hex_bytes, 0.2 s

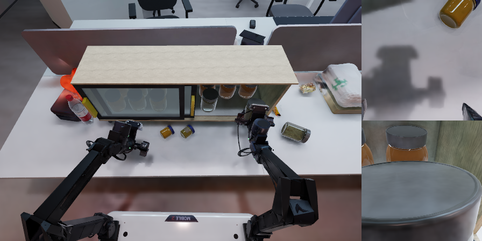R 342 713 484, 23 26 94, 97 -7 -22, 79. L -213 737 329, 15 88 45, 96 -1 -30, 88. Camera 891, -1 85 52, 100 1 0

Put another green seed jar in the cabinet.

7A77DE9337B296885F586800800800800800800000
